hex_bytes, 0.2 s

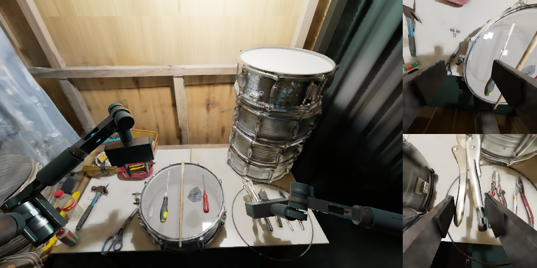R 238 696 383, -6 83 56, 99 -1 13, 41. L -255 561 452, 0 100 0, 97 0 23, 60. Base. Camera 834, 0 63 78, 100 0 0

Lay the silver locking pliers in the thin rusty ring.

66588F9E77747F08D7FFF800800800800800800426800800800
